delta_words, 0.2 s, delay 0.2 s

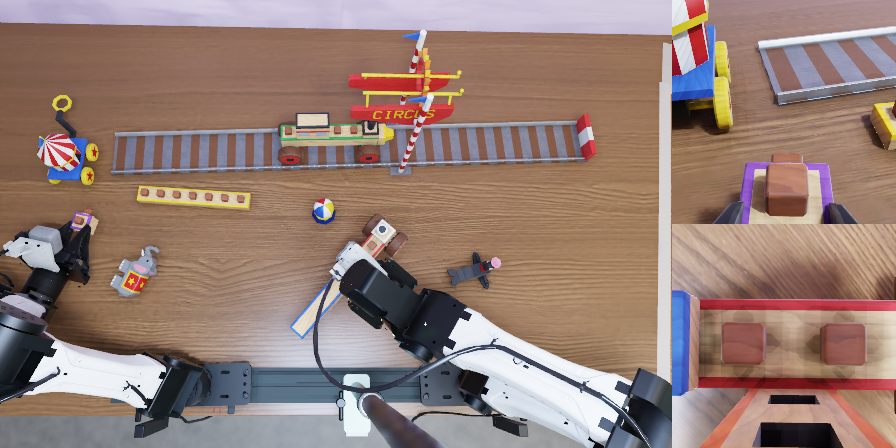R 75 815 141, -22 86 47, 64 -23 73, 31. L -461 855 236, 21 27 94, 98 0 -21, 31. Camera 912, 2 96 28, 100 -2 0

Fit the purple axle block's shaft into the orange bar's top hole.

R up 48 away 11 tipaway 4 ccw 10 close 31 L right 53 up 39 near 1 tipnear 1 cw 3 tipleft 4 close 31
